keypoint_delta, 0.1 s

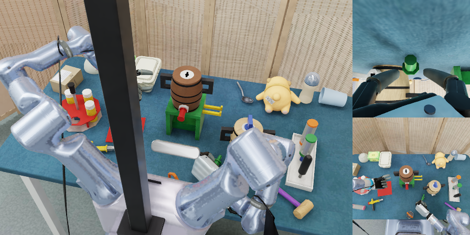R 125 1014 722, 41 62 67, -86 0 51, 33, tips 3 72 132, 5 127 139, -7 87 84, -25 86 81, -44 91 80. L -94 798 941, 95 6 31, -10 99 14, 67, tips -1 51 138, 0 138 146, 11 83 87, 29 84 82, 48 90 80. Camera 1050, 0 72 69, 100 0 0

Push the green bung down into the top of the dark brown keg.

R501500500506501496495501503t500501500i500499500 L505509497500503506494486515t500501500i500500500
